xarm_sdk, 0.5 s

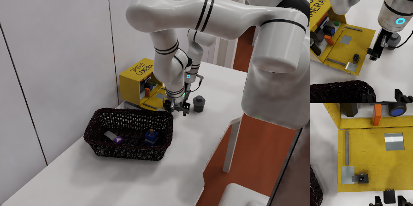R 331 -68 55, 17 -1 -99, -4 -100 0, 35. L 283 64 129, 16 -50 -85, -96 -28 -2, 46. Camera -50 783 731, 42 -70 -58, -86 -51 0
right.set_servo_cartesian([330.7, -68.0, 54.9, 179.8, -9.7, -2.2])
right.set_gripper_position(483)
left.set_servo_cartesian([283.2, 64.0, 128.8, -178.9, -31.4, -74.1])
left.set_gripper_position(625)

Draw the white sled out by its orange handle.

right.set_servo_cartesian([356.8, -62.0, 116.7, 180.0, -18.6, -1.8])
right.set_gripper_position(500)
left.set_servo_cartesian([283.5, 63.9, 129.0, -178.8, -31.5, -74.2])
left.set_gripper_position(602)
